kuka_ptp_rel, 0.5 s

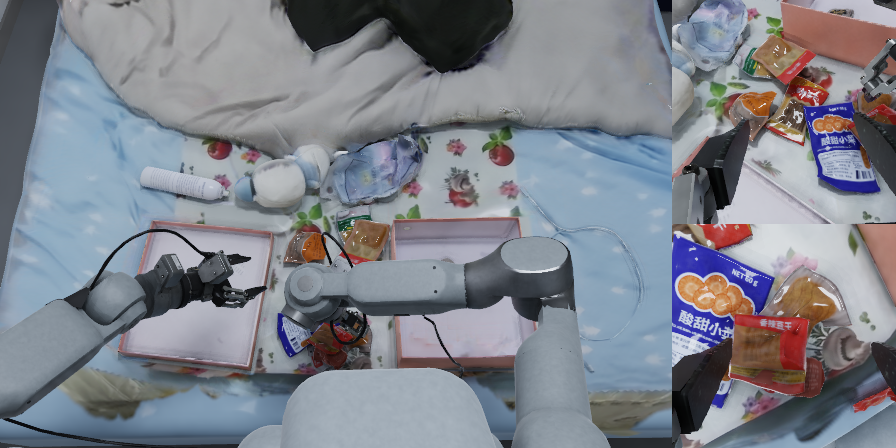R joints 2 78 -70 93 150 30 87, 341 18 116, 3 -18 -98, -54 -83 14, 88. L joints -24 -9 91 -110 -58 3 23, 410 191 245, 36 -65 -66, -87 -48 0, 65. Camera 27 32 1365, 40 0 -92, -1 -100 -1

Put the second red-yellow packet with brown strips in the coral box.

R: PTP_REL {A1 -0.02, A2 2.45, A3 -0.22, A4 -3.23, A5 2.60, A6 0.36, A7 -0.94}
R: GRIP(87.9)
L: PTP_REL {A1 0.45, A2 5.26, A3 0.70, A4 6.51, A5 1.48, A6 -8.80, A7 8.93}
L: GRIP(65.7)
